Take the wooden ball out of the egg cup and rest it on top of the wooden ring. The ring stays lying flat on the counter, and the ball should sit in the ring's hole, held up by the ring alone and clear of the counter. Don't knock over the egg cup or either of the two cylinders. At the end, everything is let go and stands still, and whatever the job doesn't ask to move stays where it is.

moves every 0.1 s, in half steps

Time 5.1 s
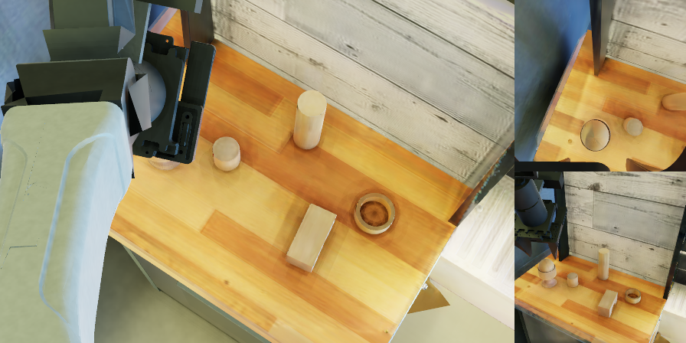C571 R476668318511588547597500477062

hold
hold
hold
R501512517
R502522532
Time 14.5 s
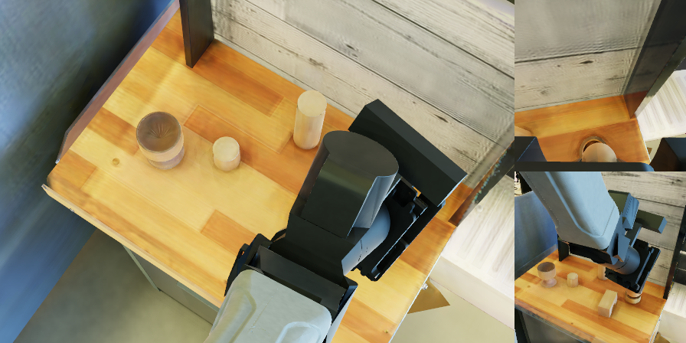C571 R530682302553567553572498430036

R511516528503494501490
R510510526504494500490
R510510526504494500490
R508514525504494500490
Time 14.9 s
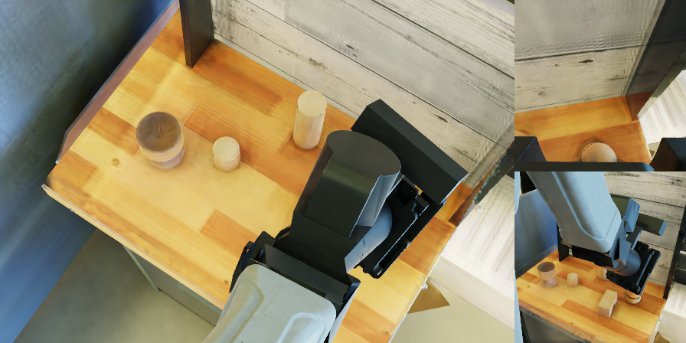C571 R531683303553566553572499430036

R506516522503494501490
R504514518503494501490
R503512516501494502490
R502510514
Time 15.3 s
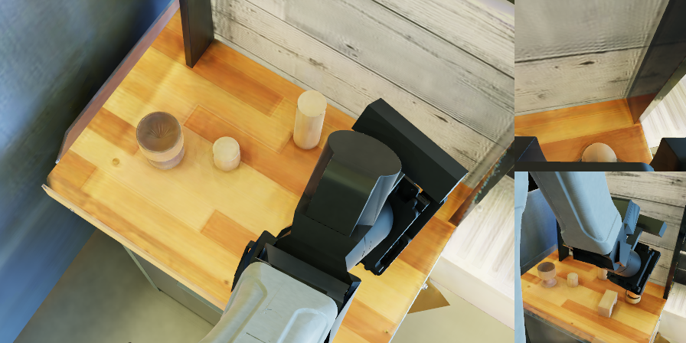C571 R532684304553565554572499431036

R502512513
R502512513499494503520
R502512513499494503520
R502508513501496502516
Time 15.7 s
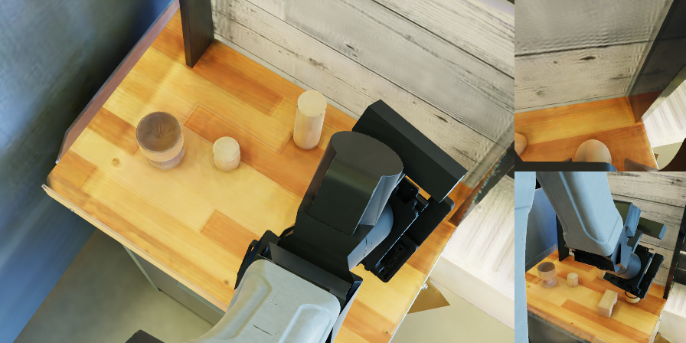C571 R532686304552567554573499431057

R502500513
R503496510
R500496504
hold
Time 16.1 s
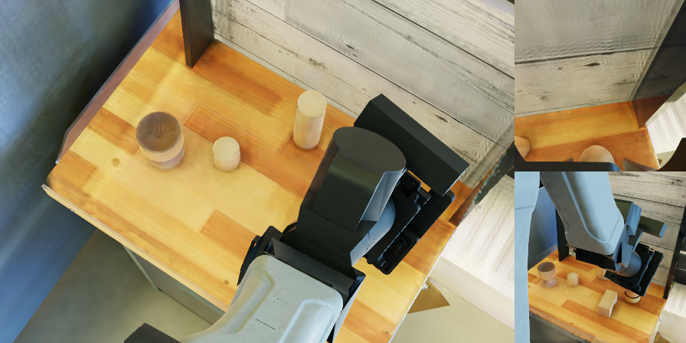C571 R532685306551566556574500432055

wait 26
R495482494
R490462489
R475432472498500501519
R462410458500500500519
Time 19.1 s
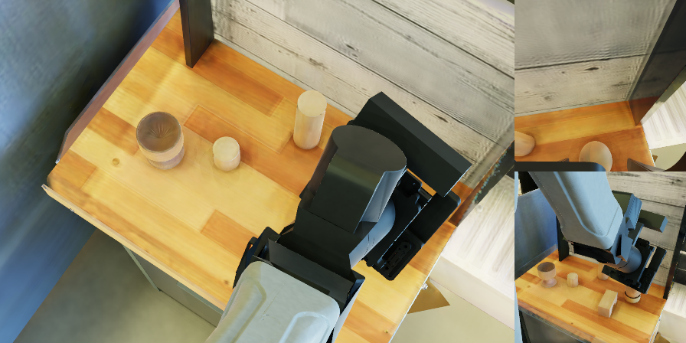C571 R531679304551565556574500432070

R450420446500500500510
R442448439
R453488443489502505500
R468508451486504507500
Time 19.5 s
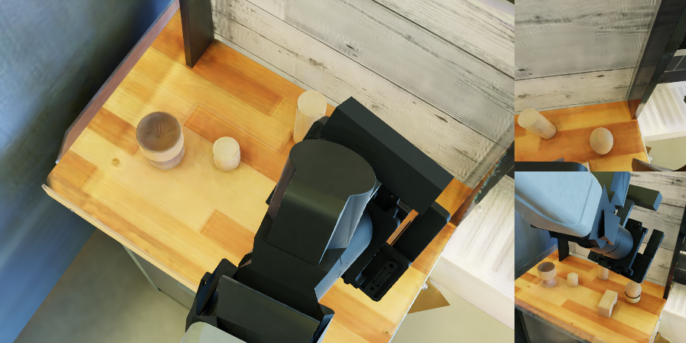C571 R524667298551562560575502434075

R480510463487506504500
R483504468490506503500
R486498476496506500500
R491498482497506499500
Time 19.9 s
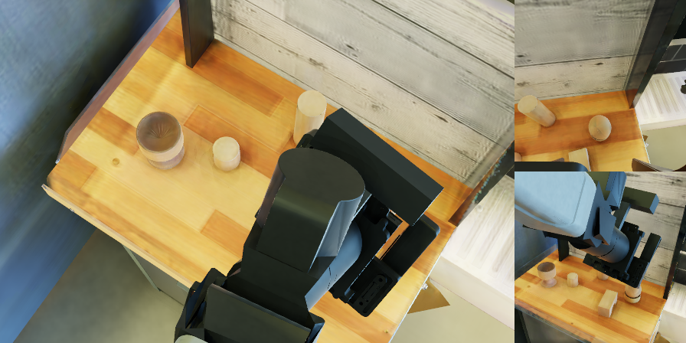C571 R522668295550565557575500434075

R496500487
R497502488
R497502488
R497502490
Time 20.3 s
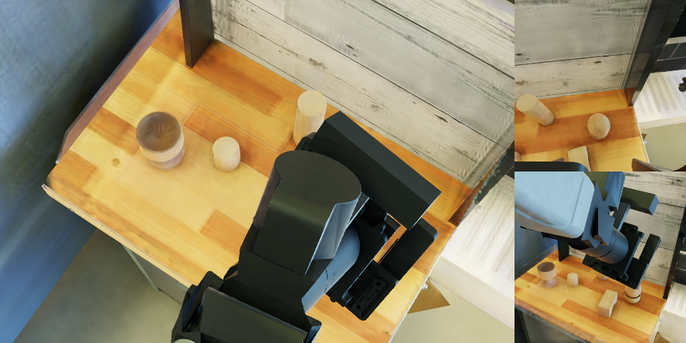C571 R521668294551565556574500433075

R498500492
R500498496
hold
hold
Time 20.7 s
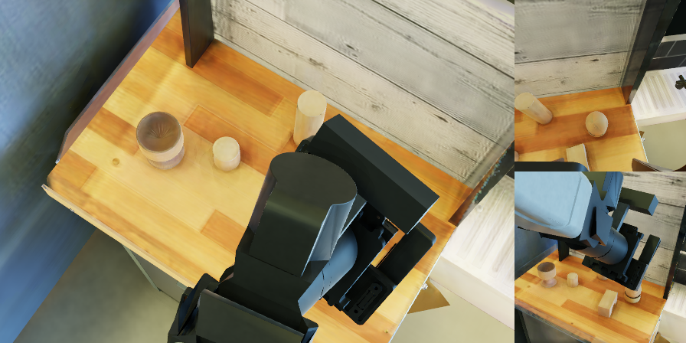C571 R521668294552566555573499432075

hold
hold
hold
hold
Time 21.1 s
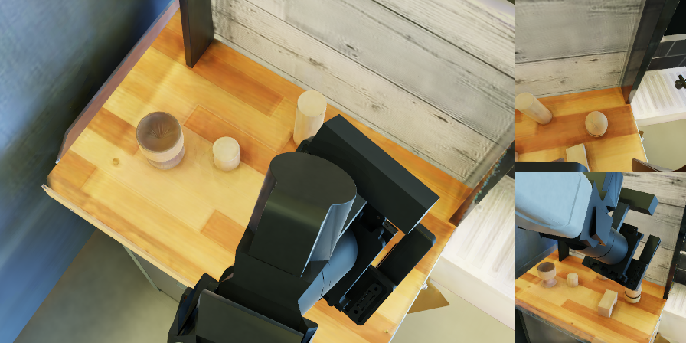C571 R521668293552566555573499432075

hold
hold
hold
hold
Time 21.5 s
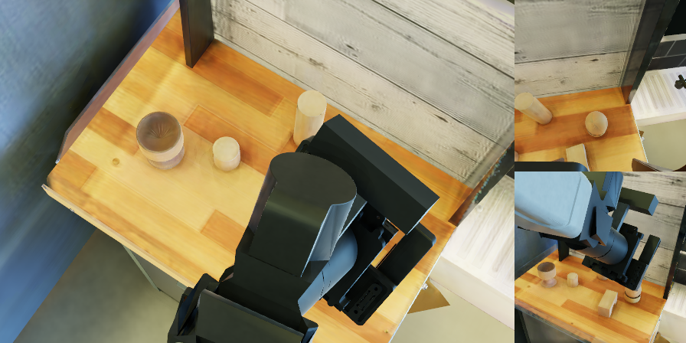C571 R521668293552566555573499432075

hold
hold
hold
hold
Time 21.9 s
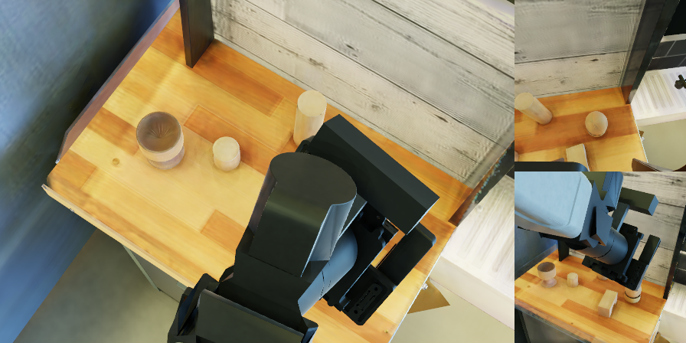C571 R521668293552566555573499432075

done
